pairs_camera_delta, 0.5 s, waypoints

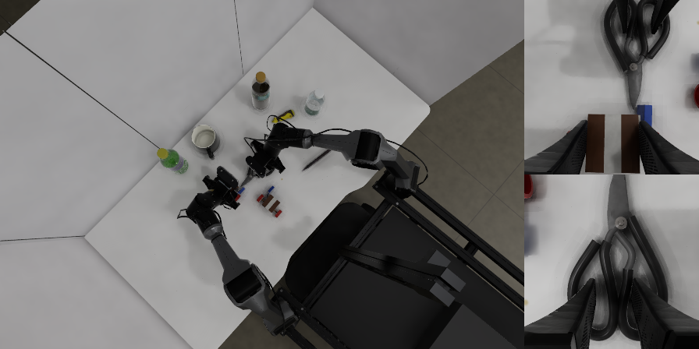R 3 -34 1236, -22 38 90, -72 -69 11, 30. L -110 40 1191, 31 -24 92, 75 65 -8, 44. Camera 1233, 0 -14 -99

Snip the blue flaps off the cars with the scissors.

R: position x=+2 y=-4 z=+1 rotation rx=-0.6 ry=+0.4 rz=+0.7 grip=-1 | L: position x=-1 y=+46 z=-33 rotation rx=+0.5 ry=-0.2 rz=-0.3 grip=-4
